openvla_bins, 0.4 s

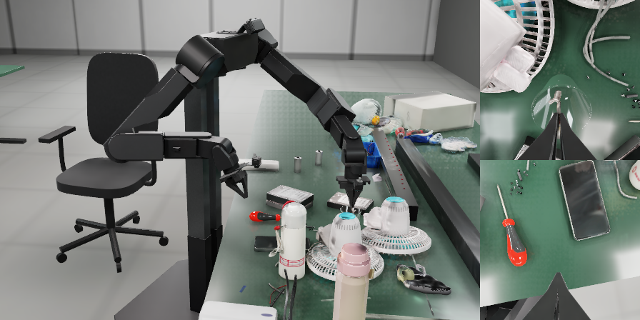R 15 113 1707, 44 88 18, -29 33 -90, 0. L 371 147 1738, 0 98 21, -100 0 2, 3. Base. Camera 828, 0 -94 -34

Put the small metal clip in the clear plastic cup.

128 128 128 128 128 128 0 130 139 129 128 128 127 0 128 128 128
